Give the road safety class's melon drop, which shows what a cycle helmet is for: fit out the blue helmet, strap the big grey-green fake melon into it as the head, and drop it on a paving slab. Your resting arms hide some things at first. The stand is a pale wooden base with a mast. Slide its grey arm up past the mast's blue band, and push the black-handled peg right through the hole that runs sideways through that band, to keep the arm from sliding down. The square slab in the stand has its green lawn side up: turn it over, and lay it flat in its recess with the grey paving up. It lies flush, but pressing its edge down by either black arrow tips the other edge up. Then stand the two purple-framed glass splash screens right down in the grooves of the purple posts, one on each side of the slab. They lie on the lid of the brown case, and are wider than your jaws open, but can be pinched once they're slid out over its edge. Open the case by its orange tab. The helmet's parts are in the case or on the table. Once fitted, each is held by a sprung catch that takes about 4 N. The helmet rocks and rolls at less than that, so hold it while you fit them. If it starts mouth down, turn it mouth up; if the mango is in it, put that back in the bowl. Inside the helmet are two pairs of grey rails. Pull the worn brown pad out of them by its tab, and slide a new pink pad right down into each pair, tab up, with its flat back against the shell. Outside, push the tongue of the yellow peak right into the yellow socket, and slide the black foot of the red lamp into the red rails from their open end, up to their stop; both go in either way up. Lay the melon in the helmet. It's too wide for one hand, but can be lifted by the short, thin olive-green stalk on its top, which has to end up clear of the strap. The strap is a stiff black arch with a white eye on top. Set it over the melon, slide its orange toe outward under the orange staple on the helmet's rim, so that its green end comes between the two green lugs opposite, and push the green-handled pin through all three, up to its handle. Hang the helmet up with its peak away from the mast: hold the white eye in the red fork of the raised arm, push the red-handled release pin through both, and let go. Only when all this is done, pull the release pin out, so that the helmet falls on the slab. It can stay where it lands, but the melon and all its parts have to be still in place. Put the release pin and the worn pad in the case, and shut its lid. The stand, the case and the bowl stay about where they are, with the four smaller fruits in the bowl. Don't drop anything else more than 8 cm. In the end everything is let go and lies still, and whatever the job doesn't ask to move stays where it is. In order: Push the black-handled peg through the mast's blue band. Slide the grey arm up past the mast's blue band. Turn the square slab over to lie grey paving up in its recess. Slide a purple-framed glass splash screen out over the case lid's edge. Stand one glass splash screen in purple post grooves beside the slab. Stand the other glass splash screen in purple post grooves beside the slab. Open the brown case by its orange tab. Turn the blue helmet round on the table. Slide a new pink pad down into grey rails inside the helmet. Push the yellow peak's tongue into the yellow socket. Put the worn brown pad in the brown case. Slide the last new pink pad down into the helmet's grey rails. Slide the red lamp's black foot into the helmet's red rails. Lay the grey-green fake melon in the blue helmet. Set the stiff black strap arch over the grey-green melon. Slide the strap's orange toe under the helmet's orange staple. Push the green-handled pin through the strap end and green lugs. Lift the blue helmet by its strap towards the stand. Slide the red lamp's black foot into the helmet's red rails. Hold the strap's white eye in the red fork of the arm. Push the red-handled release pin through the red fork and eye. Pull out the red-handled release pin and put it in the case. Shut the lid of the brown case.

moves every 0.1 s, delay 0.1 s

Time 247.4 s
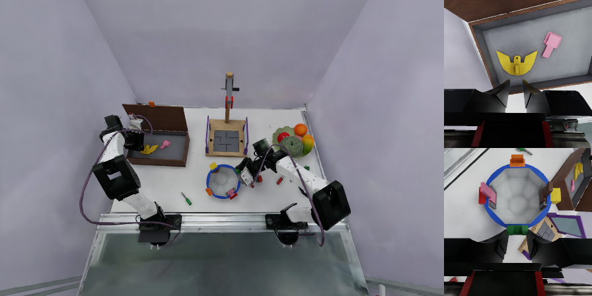C560 R522717342427568491446451568044 L391720380512587548597500475033

L501501499
L501501498
L501501498
L501501498
L501501498
L501501498
L501501498
L501501499
L501501499
L501501498
L501501499
L502510502
L502517505
L503523507
L501520507
L500519508
L501516508
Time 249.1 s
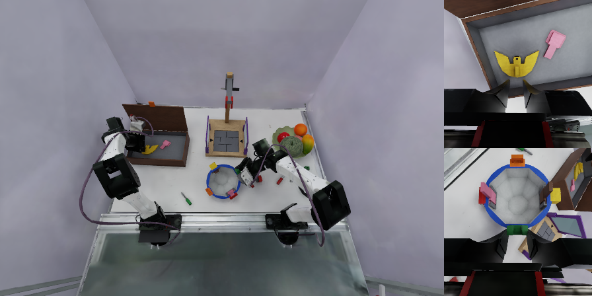C560 R522717342427568491446451568044 L391724380513587547597499475033

L502516508
L503516507
L503516507
L503516508
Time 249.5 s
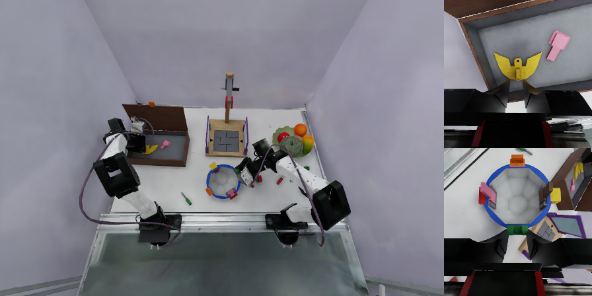C560 R522717342427568491446451568044 L390727381512587548597500475033

L504516507
L504514506
L504511505
L503508504
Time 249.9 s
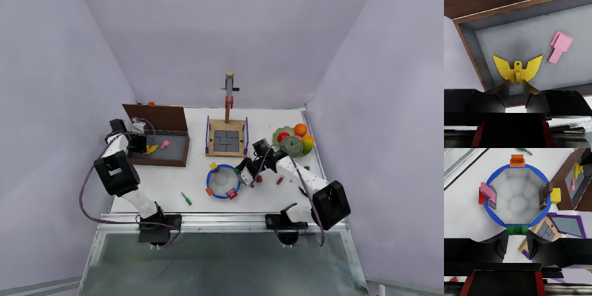C560 R522717342427568491446451568044 L391730382513587548597500475033

L503508503
L503508503
L502507502
L501505501
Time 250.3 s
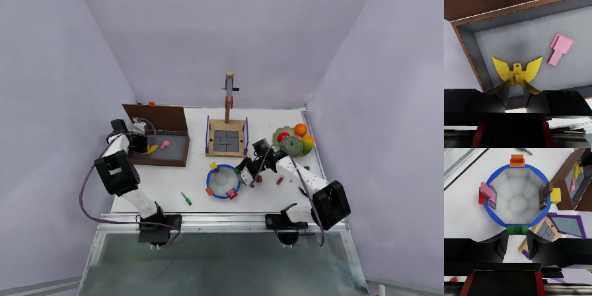C560 R522717342427568491446451568044 L391731383513587548597499475033

L499502500
L498500499
L498500499
L498500498
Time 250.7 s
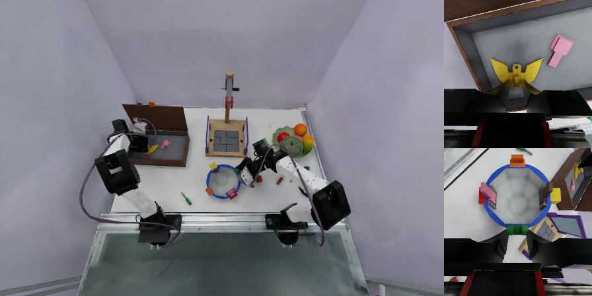C560 R522717342427568491446451568044 L392732383513587548597499476033

hold
hold
hold
hold
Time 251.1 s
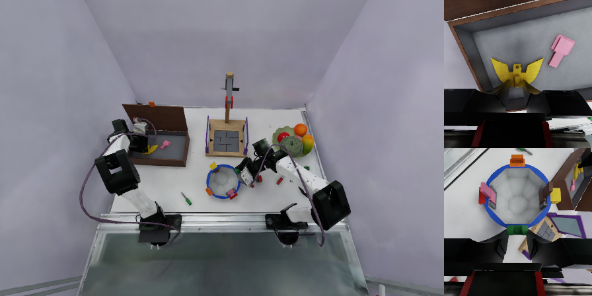C560 R522717342427568491446451568044 L391732383512587548597500476033

L500500499499500501467
L500500499499500501467
L501500499499500500478
L501500498499500500493
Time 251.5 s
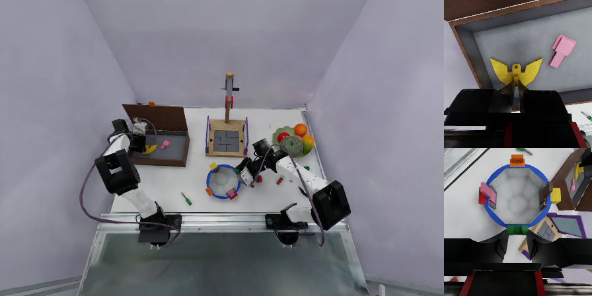C560 R522717342427568491446451568044 L391732383511587548597501476008

L501500498499500500492
L501500499499500500492
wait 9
L503481498500502500492
L505461497500503501492
L513457496501510503492
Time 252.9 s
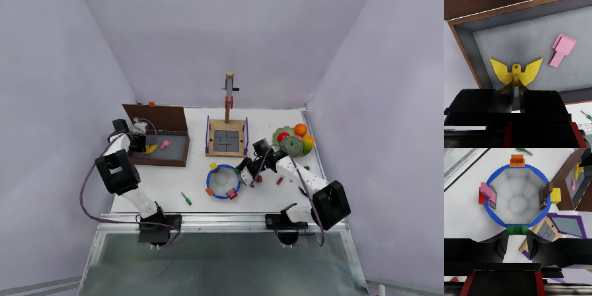C560 R522717341427568491446451568044 L392731382512588546597500476008

L519455499505516506492
L526462500508522508492
L529470499508526509492
L530477500508528510492
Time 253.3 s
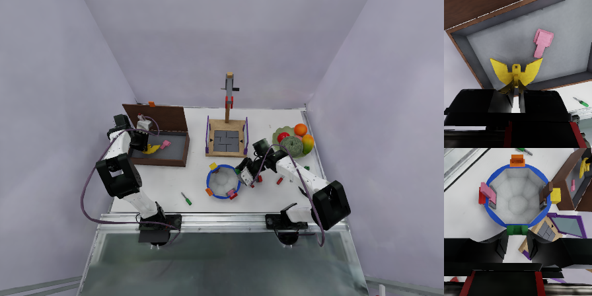C560 R522717341427568491446451568044 L398722380515589542593501464008

L531483498507528510492
L532486496507529510492
L531487495507529510492
L530486496508529510492
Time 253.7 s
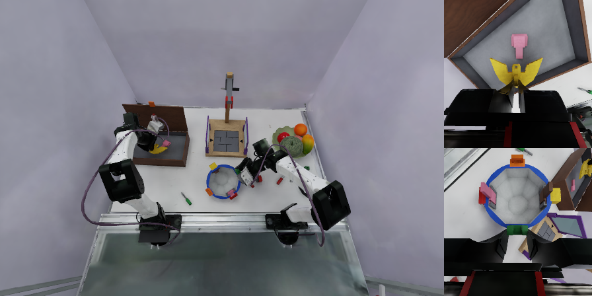C560 R522717341427568491446451568044 L410718378520590539578509438008

L529486497508528510492
L530486497508528509492
L530487497508528509492
L530487496507528509492
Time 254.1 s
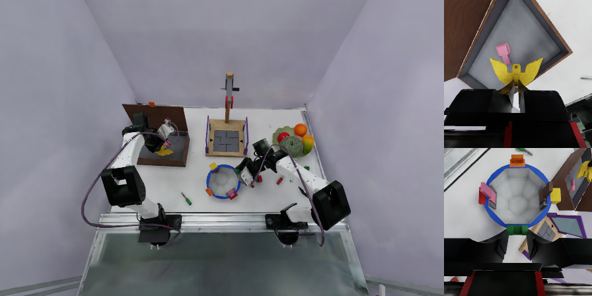C560 R522717341427568491446451568044 L418716376524590536561516422008

L531487496507528509492
L531487496507528509492
L531487496507528509492
L530487495507528509492
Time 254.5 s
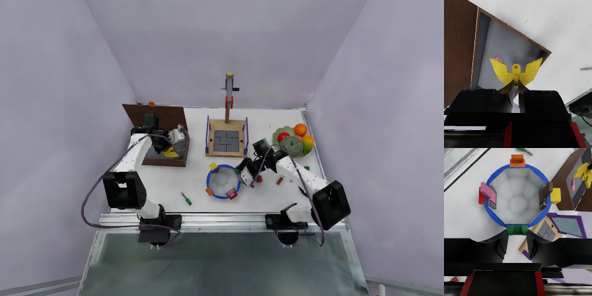C560 R522717341427568491446451568044 L429713373526591531536521409008

L530487496508528509492
L530486496508528508492
L531486497508528508492
L531485498508528507492
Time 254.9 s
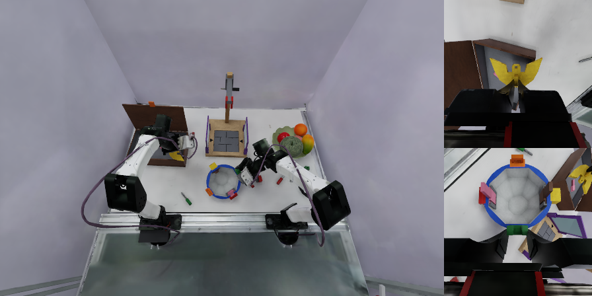C560 R522717341427568491446451568044 L439712370527593526509524403008

L531484499508528507492
L532481501509528507492
L533479502509528507492
L534479503509528506492
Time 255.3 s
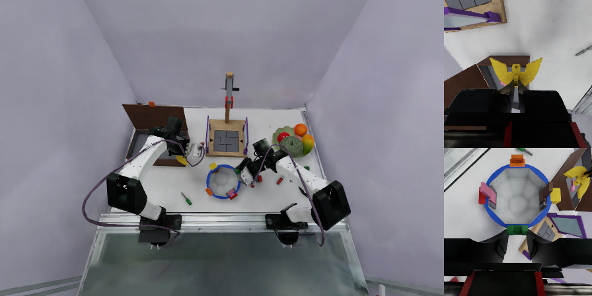C560 R522717341427568491446451568044 L448710367526595520480525405008

L533481502508527506492
L532485502507527507492
L533487501506527507492
L534488501506528507492
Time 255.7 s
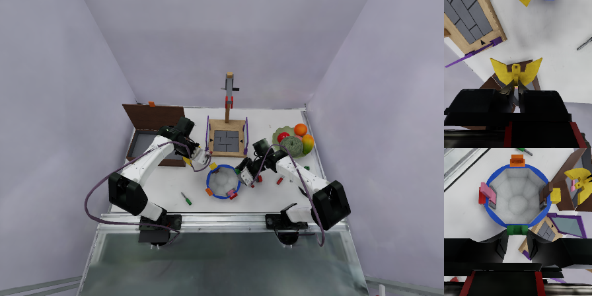C560 R522717341427568491446451568044 L459706365524596517454527415008

L534488500506528507492
L534487500506528507492
L533488501505526506492
L524490503504520504492
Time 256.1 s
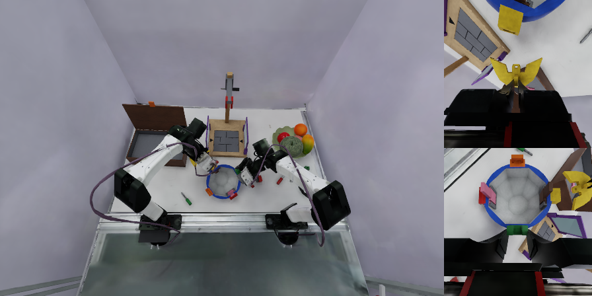C560 R522717341427568491446451568044 L469704363521597513432524431008

L520492503504516503492
L517494502504514503492
L518493501504513502492
L517495501504510500492
